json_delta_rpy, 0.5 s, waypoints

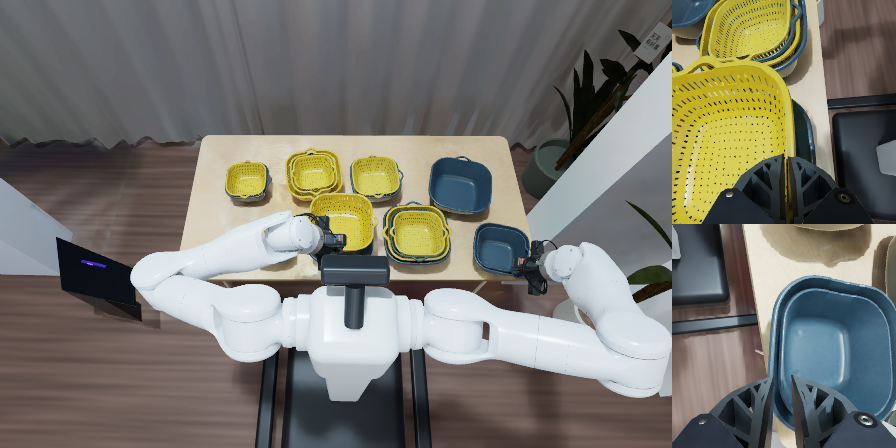R 246 -502 121, 30 21 -93, 95 -17 27, 12. L 287 25 170, 24 -50 -83, -96 0 -27, 2. Camera -193 31 1240, 46 0 -89, 1 -100 0

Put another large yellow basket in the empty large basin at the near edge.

{"right": {"position": {"x": 0.1, "y": 0.2, "z": -0.1}}, "left": {"position": {"x": 2.5, "y": -1.0, "z": -19.2}, "rotation": {"roll": -0.1, "pitch": -0.3, "yaw": 0.4}, "grip": 0.00}}
